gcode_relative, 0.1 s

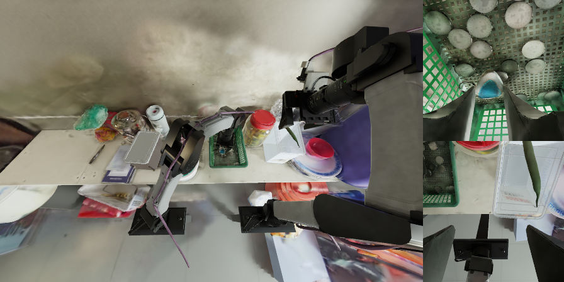R 265 -276 314, 45 -1 -89, 0 -100 0, 87. L 318 -56 42, 8 2 -100, -22 -98 -4, 34. Camera 0 14 626, 55 -1 -84, -2 -100 1

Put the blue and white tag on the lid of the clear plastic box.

T2 G91 G1 X-0.3 Y0.1 Z-2.3 A0.1 B0.1 C-0.1 S20.6
